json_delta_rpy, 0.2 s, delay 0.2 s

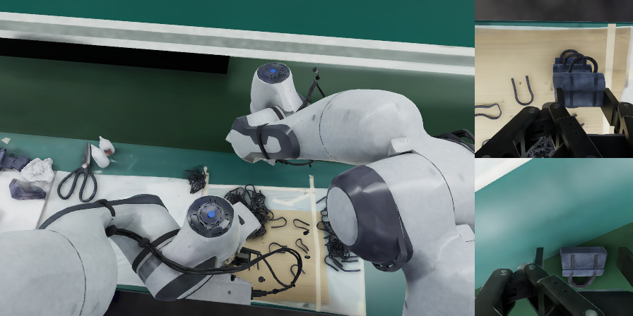R 588 -55 17, -1 0 -100, 43 91 0, 75. L 248 24 93, 2 0 -100, 0 100 0, 41. Camera 63 -36 966, 46 5 -89, 10 -99 0

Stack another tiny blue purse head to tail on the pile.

{"right": {"position": {"x": 0.2, "y": -0.4, "z": -0.4}}, "left": {"grip": 0.01}}
